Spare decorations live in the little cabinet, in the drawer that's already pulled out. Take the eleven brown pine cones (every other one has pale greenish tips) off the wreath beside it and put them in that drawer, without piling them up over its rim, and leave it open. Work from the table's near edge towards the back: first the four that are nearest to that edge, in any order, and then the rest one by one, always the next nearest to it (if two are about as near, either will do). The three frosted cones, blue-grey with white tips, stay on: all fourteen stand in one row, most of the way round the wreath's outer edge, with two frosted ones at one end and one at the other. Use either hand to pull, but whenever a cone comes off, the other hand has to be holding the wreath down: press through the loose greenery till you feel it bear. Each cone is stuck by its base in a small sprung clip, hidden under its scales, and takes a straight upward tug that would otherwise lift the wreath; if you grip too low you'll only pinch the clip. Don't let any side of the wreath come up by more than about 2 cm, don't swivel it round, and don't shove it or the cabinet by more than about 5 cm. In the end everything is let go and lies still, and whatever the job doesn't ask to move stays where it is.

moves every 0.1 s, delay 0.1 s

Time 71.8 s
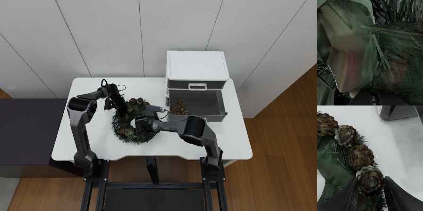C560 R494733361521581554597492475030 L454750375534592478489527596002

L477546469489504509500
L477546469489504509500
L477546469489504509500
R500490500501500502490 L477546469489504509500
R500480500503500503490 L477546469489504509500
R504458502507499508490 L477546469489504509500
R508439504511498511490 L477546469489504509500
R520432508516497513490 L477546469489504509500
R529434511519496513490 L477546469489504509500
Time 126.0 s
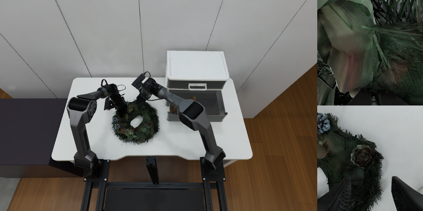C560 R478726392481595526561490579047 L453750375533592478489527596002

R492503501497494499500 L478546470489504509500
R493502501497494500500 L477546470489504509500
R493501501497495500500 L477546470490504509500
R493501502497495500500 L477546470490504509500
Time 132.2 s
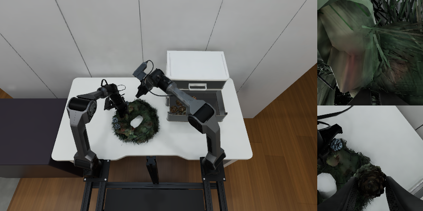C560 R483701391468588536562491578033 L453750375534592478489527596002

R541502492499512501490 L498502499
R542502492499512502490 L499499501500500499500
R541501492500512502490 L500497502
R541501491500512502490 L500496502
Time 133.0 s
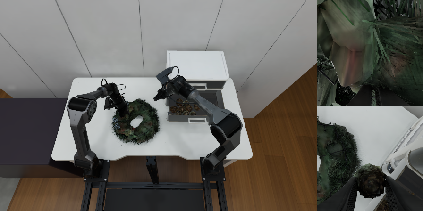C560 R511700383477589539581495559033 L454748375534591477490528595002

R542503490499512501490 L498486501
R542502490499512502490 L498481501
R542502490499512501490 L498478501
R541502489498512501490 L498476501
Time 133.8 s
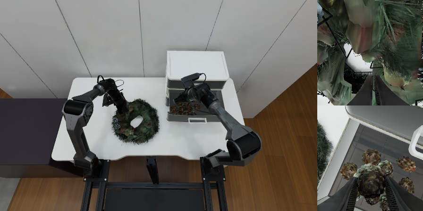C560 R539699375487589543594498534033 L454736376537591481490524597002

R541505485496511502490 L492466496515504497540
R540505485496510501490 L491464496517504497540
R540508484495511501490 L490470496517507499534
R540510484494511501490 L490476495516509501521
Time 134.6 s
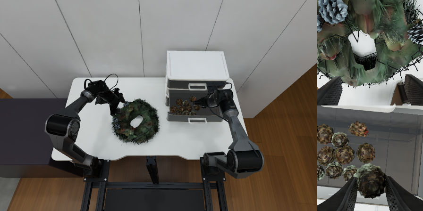C560 R564704367495595532600502509033 L450718370538592502508495600069

R502550496478499500490 L482475489519514506500
R499542498482499500490 L484480492516512505500
R499537498488499500490 L484479491517513505500
R499534498493499500490 L482476489519515506500
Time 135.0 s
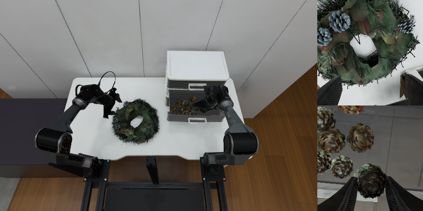C560 R564717366496599512600503509033 L446711366536593512523479595069

R499526499497499500490 L480472488521516507500
R499519500 L479470488522516507500
R499511501500500501514 L479471487522516507500
R499508501499500501509 L479471485521517507500
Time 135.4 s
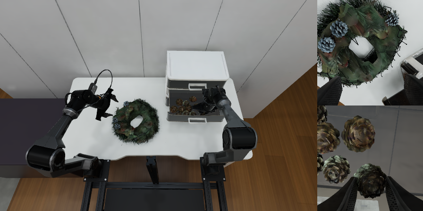C560 R564722366496599510600503508034 L441701361535590526540460583069

R499507500499499501507 L484482489514512506500
R499506500 L490492494508507504500
R499491499503499500500 L495499498503502502500
R499475499507500501500 L497500499
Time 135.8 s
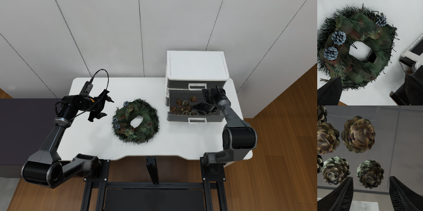C560 R564723366496599511600503509042 L438696359534588532550454573069

R499462498510500501500 L497499500
R499467498507500501500 L497499500
R500466493509500501500 L497499500
R500464489511500501500 L498500500
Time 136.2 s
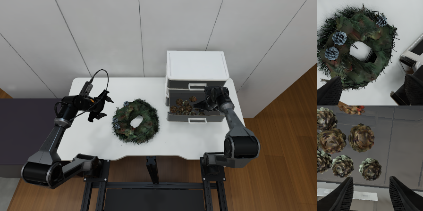C560 R564712365495598521600503509042 L438696359534588533550453573069

R500461488513500501500
R500469488510500501500
R500476488509500501529 L499499502
R500480488508500501529 L499499502
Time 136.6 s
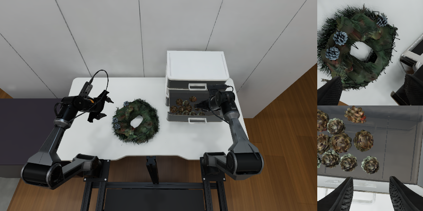C560 R565702362495594534600502509053 L438696358534588533550453573069

R500483488507499501516
R500488489506499500500
R500491490504499500500
R500493491503500500500
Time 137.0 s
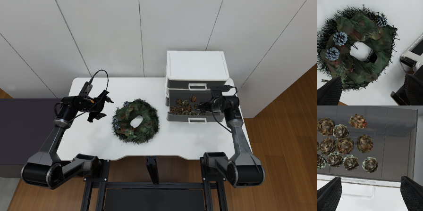C560 R565696360494591542600502510069 L438696358534588533550453573069

R500493492503500500500
R500493492503500501500
R500493492503500501500
R500495494
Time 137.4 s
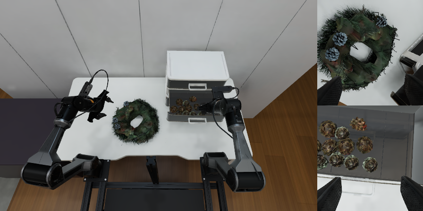C560 R565694358494588546600502509069 L438696359534588533550453573069

R499498495
R499500496
R499500497
R499501497
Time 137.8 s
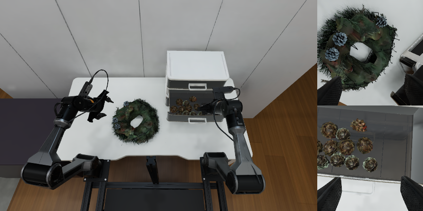C560 R565693357494588547600502509069 L438696359534588534550453573069

R499501497
R499501498
hold
hold
hold
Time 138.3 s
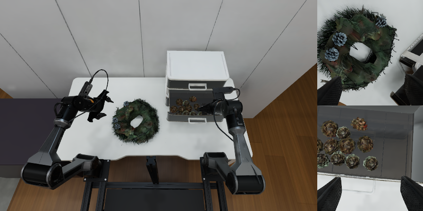C560 R565693357494588546600502510069 L438696359534588534550453573069

hold
hold
hold
hold
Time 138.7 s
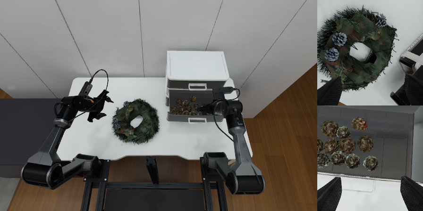C560 R565693357493588546600502510069 L438696359534588534550453573069

hold
hold
hold
hold
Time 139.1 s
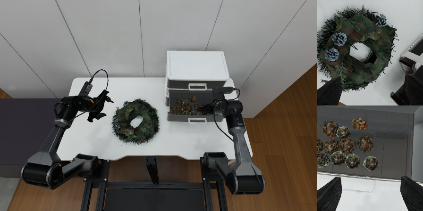C560 R565693357493588546600502510069 L438696359534588534550453573069

hold
hold
hold
hold
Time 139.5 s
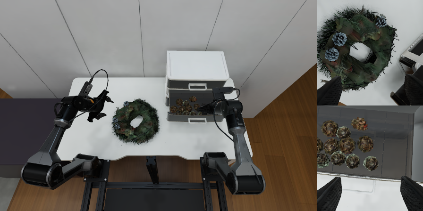C560 R565693357493588546600502510069 L438696359534588534550453573069

done
